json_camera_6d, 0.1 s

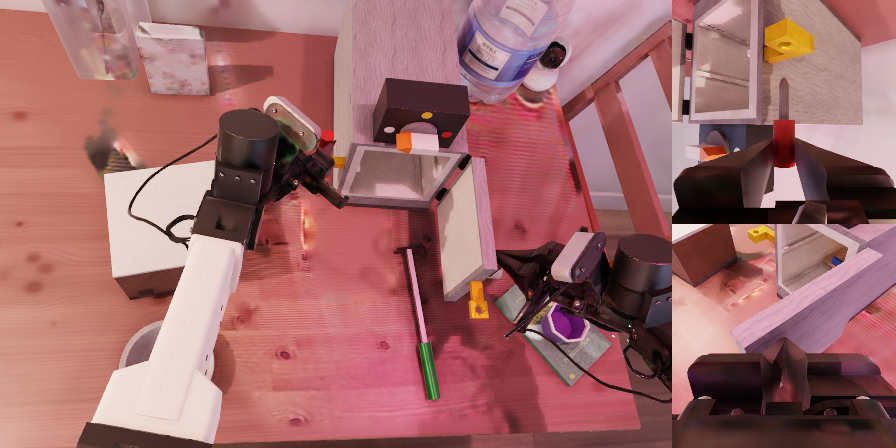R 222 44 743, -71 -32 62, 64 -67 38, 0. L -15 -109 728, 52 -43 74, -75 -64 16, 17. Camera 847, 15 -39 -91
{"right": {"position": [0.222, 0.044, 0.743], "rotation": [-0.292, -0.669, -0.683, 0.639, -0.668, 0.382], "gripper": 0.000}, "left": {"position": [-0.015, -0.109, 0.728], "rotation": [-0.402, 0.638, 0.657, -0.754, -0.638, 0.158], "gripper": 0.017}}

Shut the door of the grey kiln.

{"right": {"position": [0.192, 0.032, 0.738], "rotation": [-0.277, -0.672, -0.687, 0.650, -0.658, 0.381], "gripper": 0.000}, "left": {"position": [-0.015, -0.109, 0.728], "rotation": [-0.402, 0.637, 0.658, -0.754, -0.638, 0.157], "gripper": 0.000}}
